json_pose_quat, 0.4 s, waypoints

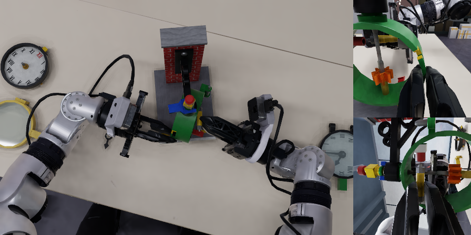R 294 -52 119, 24 95 22, -2 23 -97, 8. L 261 1 97, -14 -99 1, -99 14 0, 5. Camera 142 -30 848, 20 4 -98, 18 -98 0
{"right": {"position": [0.294, -0.052, 0.119], "rotation": [0.778, -0.617, 0.101, -0.064], "gripper": 0.008}, "left": {"position": [0.261, 0.001, 0.097], "rotation": [0.534, 0.463, -0.532, 0.467], "gripper": 0.005}}

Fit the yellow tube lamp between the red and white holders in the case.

{"right": {"position": [0.294, -0.051, 0.116], "rotation": [0.777, -0.619, 0.099, -0.062], "gripper": 0.000}, "left": {"gripper": 0.000}}
